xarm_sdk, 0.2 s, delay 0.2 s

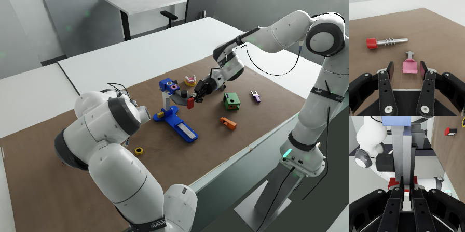R 389 5 223, -25 97 1, -1 1 -100, 10. L 626 469 30, 41 81 -42, 89 -46 0, 52. Camera -175 522 868, 57 -42 -70, -59 -81 0
right.set_servo_cartesian([388.9, 4.8, 223.0, -89.2, 0.3, 14.2])
right.set_gripper_position(92)
left.set_servo_cartesian([626.1, 468.6, 29.6, -179.6, -65.4, 62.4])
left.set_gripper_position(504)

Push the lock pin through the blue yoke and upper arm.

right.set_servo_cartesian([388.9, 4.8, 223.0, -89.3, 0.2, 14.3])
right.set_gripper_position(0)
left.set_servo_cartesian([638.1, 477.7, 18.4, -180.2, -65.7, 61.9])
left.set_gripper_position(506)
